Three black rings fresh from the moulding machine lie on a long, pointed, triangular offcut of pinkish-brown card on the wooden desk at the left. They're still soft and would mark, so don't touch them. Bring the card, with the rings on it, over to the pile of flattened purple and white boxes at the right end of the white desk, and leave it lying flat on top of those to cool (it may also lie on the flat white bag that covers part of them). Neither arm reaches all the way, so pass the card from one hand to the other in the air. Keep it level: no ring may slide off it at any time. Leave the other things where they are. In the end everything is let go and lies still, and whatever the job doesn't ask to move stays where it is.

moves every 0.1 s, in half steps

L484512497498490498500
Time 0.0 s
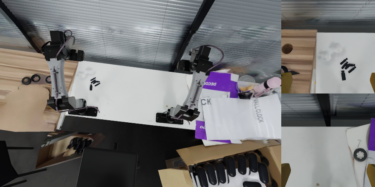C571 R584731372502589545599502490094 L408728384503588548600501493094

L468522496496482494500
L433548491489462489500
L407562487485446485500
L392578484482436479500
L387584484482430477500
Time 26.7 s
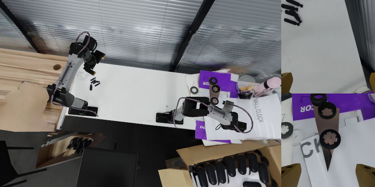C571 R645767318524567570595500468067 L444748378524595518547473584093

hold
hold
hold
hold
hold
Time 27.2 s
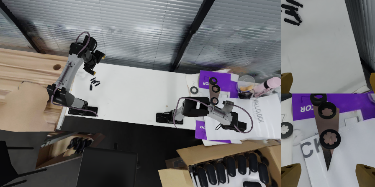C571 R645767318524567570595500468067 L444748378524595518547473584093

done
